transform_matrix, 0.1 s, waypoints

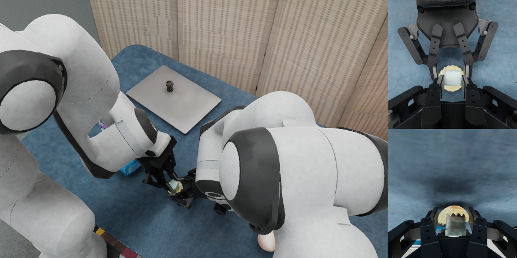R 308 146 20, -14 70 -70, -98 -19 0, 45. L 302 169 52, 6 -46 -88, -99 -12 -1, 27. Camera -62 -162 943, 51 34 -79, 56 -83 0
right matrix: 0.131 -0.982 -0.137 0.308 -0.685 -0.189 0.703 0.146 -0.717 0.002 -0.697 0.020; gripper: 0.045
left matrix: 0.108 -0.992 0.063 0.302 -0.877 -0.125 -0.464 0.169 0.468 -0.005 -0.884 0.052; gripper: 0.027

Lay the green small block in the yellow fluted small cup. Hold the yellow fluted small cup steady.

right matrix: 0.137 -0.981 -0.137 0.309 -0.690 -0.193 0.698 0.146 -0.711 -0.001 -0.703 0.020; gripper: 0.030
left matrix: 0.110 -0.992 0.061 0.306 -0.875 -0.125 -0.467 0.167 0.471 -0.002 -0.882 0.048; gripper: 0.012
